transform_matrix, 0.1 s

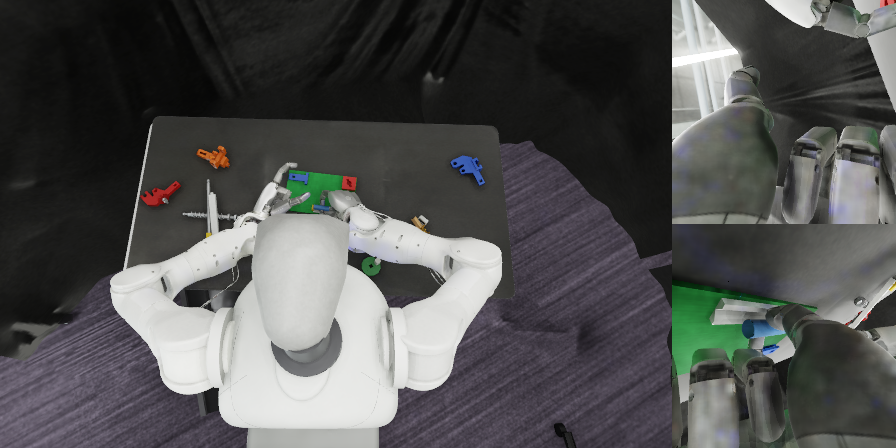R 421 -22 23, 8 50 -86, -99 15 -1, 12, tips -34 -89 192, -34 -107 192, -17 -77 100, 3 -78 93, 23 -84 83. L 456 33 135, 31 -95 -2, 92 31 -26, 96, tips -58 44 200, -61 158 197, -20 75 101, 1 77 96, 18 80 85. Camera -9 -42 1240, 30 -2 -95, -2 -100 1
right matrix: -0.128 -0.988 0.084 0.421 -0.852 0.153 0.500 -0.022 -0.507 -0.008 -0.862 0.023; gripper: 0.012; thumb: -0.034 -0.089 0.192; index: -0.034 -0.107 0.192; middle: -0.017 -0.077 0.100; ring: 0.003 -0.078 0.093; little: 0.023 -0.084 0.083
left matrix: -0.252 0.915 0.315 0.456 -0.060 0.310 -0.949 0.033 -0.966 -0.258 -0.023 0.135; gripper: 0.096; thumb: -0.058 0.044 0.200; index: -0.061 0.158 0.197; middle: -0.020 0.075 0.101; ring: 0.001 0.077 0.096; little: 0.018 0.080 0.085

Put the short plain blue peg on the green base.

right matrix: -0.127 -0.988 0.083 0.421 -0.853 0.151 0.500 -0.022 -0.507 -0.008 -0.862 0.023; gripper: 0.027
left matrix: -0.251 0.916 0.314 0.456 -0.061 0.309 -0.949 0.033 -0.966 -0.257 -0.022 0.135
